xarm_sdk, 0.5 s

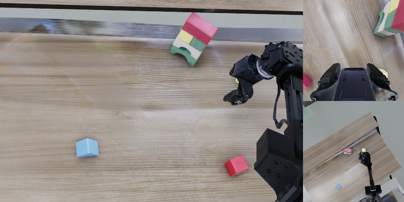R 357 -137 75, 12 18 -98, 92 -39 4, 51. Camera 10 249 779, 40 -26 -88, -13 -96 23
arm.set_servo_cartesian([356.9, -136.8, 75.3, 177.6, -12.1, 67.3])
arm.set_gripper_position(850)

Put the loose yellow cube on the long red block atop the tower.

arm.set_servo_cartesian([358.0, -148.7, 68.0, 178.9, -13.8, 66.9])
